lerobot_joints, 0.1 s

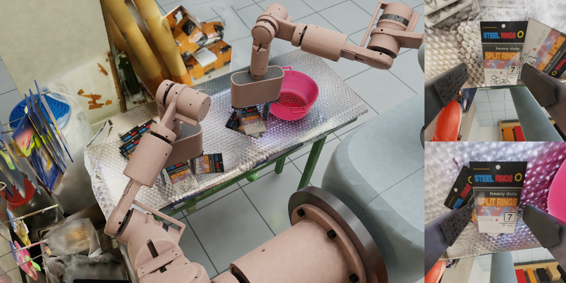R joints -24 103 47 -28 35 90 47, 525 -97 26, -1 0 -100, -27 -96 0, 78. L joints -129 -92 143 -88 -31 112 -53, 454 204 36, -1 0 -100, -12 -99 0, 81. Camera -88 414 959, 51 -31 -80, -51 -86 0
{"right_j1.pos": -23.6, "right_j2.pos": 102.8, "right_j3.pos": 46.5, "right_j4.pos": -28.3, "right_j5.pos": 34.6, "right_j6.pos": 90.1, "right_j7.pos": 46.5, "right_grip.pos": 96, "left_j1.pos": -128.5, "left_j2.pos": -92.2, "left_j3.pos": 143.2, "left_j4.pos": -88.4, "left_j5.pos": -31.4, "left_j6.pos": 112.1, "left_j7.pos": -53.0, "left_grip.pos": 99}

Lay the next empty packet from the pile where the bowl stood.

{"right_j1.pos": -23.6, "right_j2.pos": 102.8, "right_j3.pos": 46.5, "right_j4.pos": -28.3, "right_j5.pos": 34.6, "right_j6.pos": 90.0, "right_j7.pos": 46.5, "right_grip.pos": 93, "left_j1.pos": -128.5, "left_j2.pos": -91.7, "left_j3.pos": 142.8, "left_j4.pos": -89.4, "left_j5.pos": -31.7, "left_j6.pos": 112.6, "left_j7.pos": -53.1, "left_grip.pos": 100}
